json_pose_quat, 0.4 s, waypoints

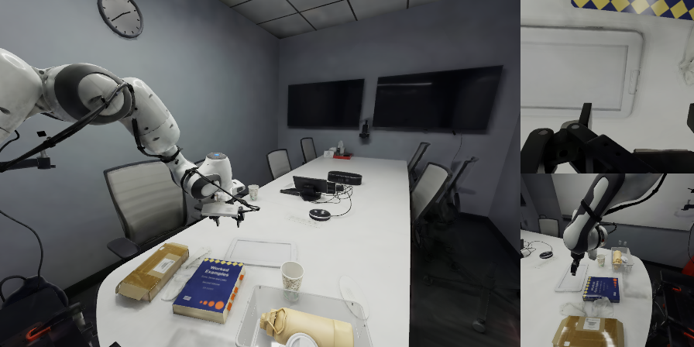R 722 22 186, 25 12 -96, -44 90 0, 88. Camera 105 -544 649, 81 52 -26, 54 -84 -1
{"arm": {"position": [0.722, 0.022, 0.186], "rotation": [0.138, -0.225, 0.964, 0.031], "gripper": 0.088}}

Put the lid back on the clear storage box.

{"arm": {"position": [0.754, 0.055, 0.156], "rotation": [0.163, -0.212, 0.963, 0.035]}}
